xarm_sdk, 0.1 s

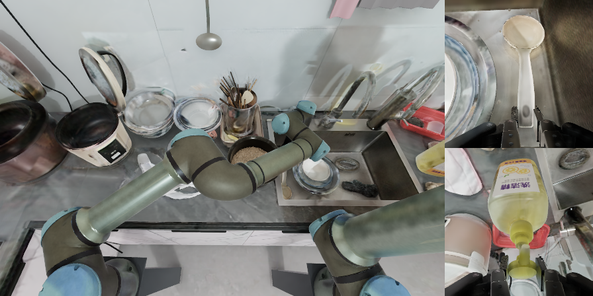R 442 -832 480, 58 -23 -78, 38 93 1, 36. L 523 -290 60, -33 8 -94, 10 99 5, 20. Camera 68 -4 943, 51 3 -86, 3 -100 -2
right.set_servo_cartesian([442.3, -832.2, 479.9, 179.2, 38.7, 157.2])
right.set_gripper_position(345)
left.set_servo_cartesian([522.9, -289.7, 59.9, 176.7, -19.5, 175.3])
left.set_gripper_position(198)

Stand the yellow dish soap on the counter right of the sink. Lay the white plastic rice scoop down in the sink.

right.set_servo_cartesian([442.1, -832.1, 465.7, 179.2, 38.7, 157.1])
right.set_gripper_position(0)
left.set_servo_cartesian([524.0, -290.9, 62.3, 176.8, -19.3, 175.3])
left.set_gripper_position(0)
